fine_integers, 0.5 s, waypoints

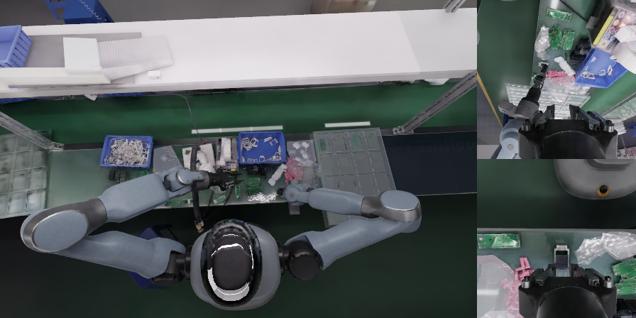R 297 -257 24, 24 0 -97, -2 100 0, 23. L 309 -37 299, 18 -74 -64, 97 23 0, 27. Camera 66 -18 1287, 31 -1 -95, -5 -100 0
29684,-25704,2363,-224,28954,39,2264,30879,-3740,29867,14709,18592,-6836,2694

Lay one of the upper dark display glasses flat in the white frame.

29117,-25806,1908,-241,28971,37,1753,30880,-3752,29853,14683,18606,-6849,2662
